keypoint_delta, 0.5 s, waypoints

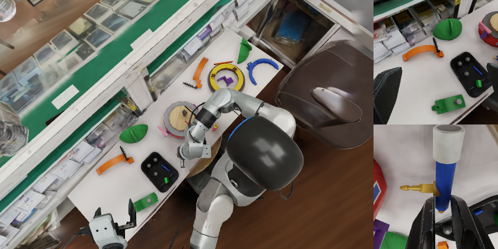R -23 883 99, -25 97 1, 4 2 -100, 13. L -201 664 -72, -19 57 80, 97 -2 24, 82. Camera 919, 0 97 24, 100 0 0

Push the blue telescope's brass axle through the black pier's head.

R499492498504502486503501513
